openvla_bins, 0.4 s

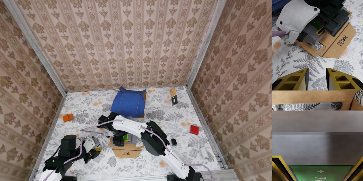R -87 305 854, 19 58 79, 7 -81 58, 82. L -221 333 749, 64 6 76, 59 60 -55, 25. Camera 896, -1 -67 -74

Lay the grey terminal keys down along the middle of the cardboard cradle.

128 128 128 127 129 127 110 128 128 128 128 128 128 70
